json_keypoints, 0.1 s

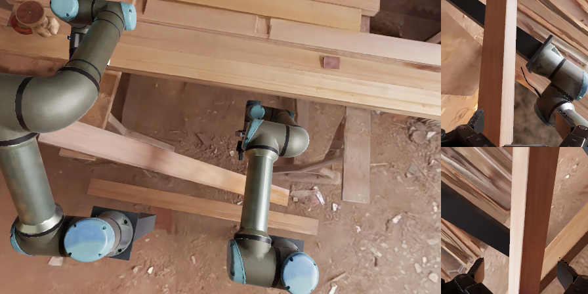R 401 -194 327, -94 -6 -34, 23 62 -75, 88. L 410 472 878, -95 -6 -32, -22 -62 76, 88. Camera 144 22 1863, 20 -4 -98, 16 -98 8
{"right": {"points": [513.9, -186.3, 366.9, 388.9, -227.3, 367.0, 413.2, -160.4, 286.4]}, "left": {"points": [523.6, 479.2, 916.6, 398.5, 438.8, 918.9, 421.7, 505.4, 837.7]}}

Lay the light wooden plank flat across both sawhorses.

{"right": {"points": [511.7, -185.8, 365.2, 386.9, -227.1, 365.7, 410.7, -160.0, 285.0]}, "left": {"points": [523.8, 479.4, 916.7, 398.8, 438.9, 919.2, 421.9, 505.5, 837.9]}}
